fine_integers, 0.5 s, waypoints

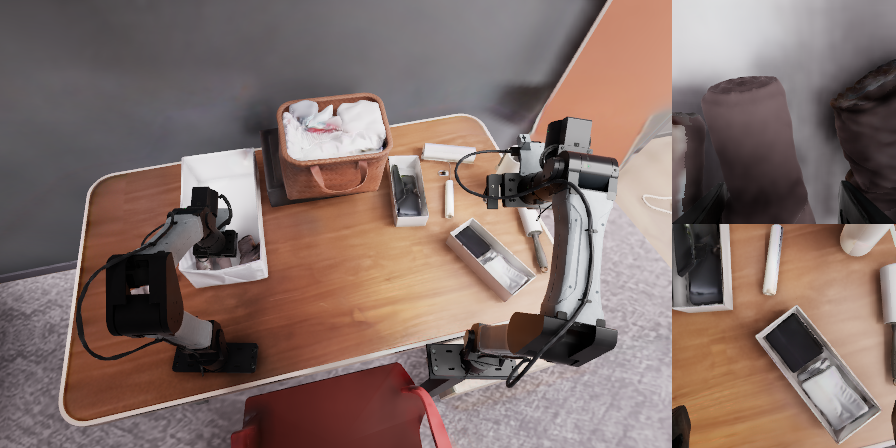R 275 -347 306, 46 3 -89, 1 -100 -2, 98. L 270 328 46, 19 2 -98, 4 -100 -1, 55. Camera -183 7 956, 51 2 -86, 1 -100 -1
27514,-34713,30595,-30286,-84,-7358,9820,27039,32810,4629,-31110,-649,-3042,5456

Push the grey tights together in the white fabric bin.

27509,-34707,30598,-30284,-87,-7359,9820,25785,32436,7926,-31297,-634,-2352,5580
